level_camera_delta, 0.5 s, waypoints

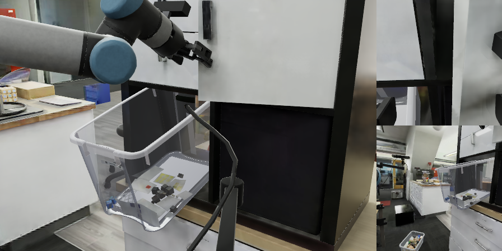R 16 116 968, 52 50 69, 80 0 -61, 85. Camera 570, 0 28 96, 100 0 0

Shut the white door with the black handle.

R510500541500492501501
